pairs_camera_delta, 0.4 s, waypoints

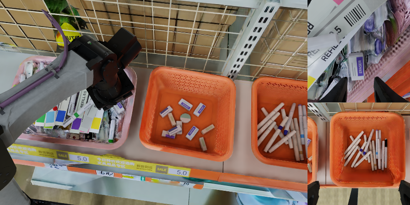R 365 29 533, 5 -9 99, 99 12 -4, 90. L -101 -8 734, 4 32 95, 85 -51 13, 29. Camera 803, 0 -37 -93

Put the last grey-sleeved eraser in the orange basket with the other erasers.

L: position x=-3 y=+13 z=+31 rotation rx=-4.4 ry=-3.2 rz=+1.0 grip=-1
